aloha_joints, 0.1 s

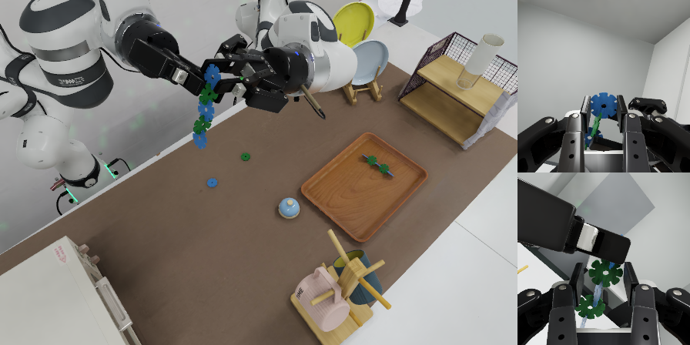R joints 53 -29 -22 -117 -107 147 49, 562 -204 635, 100 6 6, 0 -69 73, 42. L joints -38 26 -8 -63 -120 126 92, 570 -189 655, 3 -90 44, -96 10 27, 32. Camera 877 -376 957, -42 36 -83, 65 76 -1
[-0.668, 0.459, -0.135, -1.096, -2.086, 2.195, 1.607, 0.36, 0.921, -0.510, -0.377, -2.042, -1.870, 2.571, 0.849, 0.48]

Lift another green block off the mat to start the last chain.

[-0.668, 0.459, -0.135, -1.096, -2.086, 2.195, 1.607, 0.00, 0.908, -0.621, -0.305, -2.143, -1.783, 2.510, 0.734, 0.48]
